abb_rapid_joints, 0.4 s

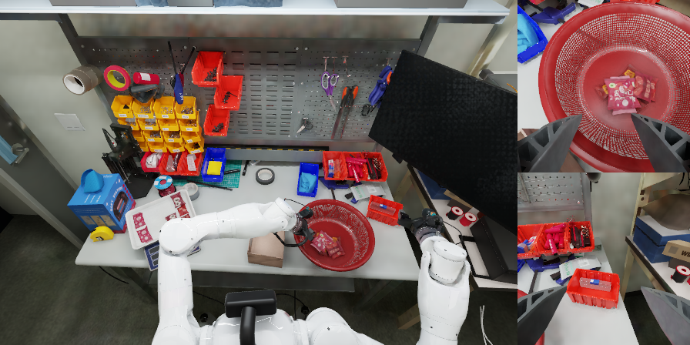R joints -143 -30 176 -104 74 59 4, 397 -638 260, 84 -28 -47, -32 -95 0, 77. L joints -21 -84 6 -88 -137 47 30, 412 -236 157, 29 -48 -83, -85 -53 1, 52. Camera -126 -18 1120, 67 -3 -74, -6 -100 -2
T_ROB_R: MoveAbsJ [-143.3,-29.6,176.5,-104.0,74.0,59.4,3.7], vmax, fine, tool0;
T_ROB_R: g_MoveTo 77.2;
T_ROB_L: MoveAbsJ [-21.4,-84.0,6.0,-88.3,-136.8,46.7,30.3], vmax, fine, tool0;
T_ROB_L: g_MoveTo 51.8;

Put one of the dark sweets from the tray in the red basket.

T_ROB_L: MoveAbsJ [-27.4,-68.3,12.7,-99.2,-150.0,41.0,41.7], vmax, fine, tool0;
T_ROB_L: g_MoveTo 52.0;
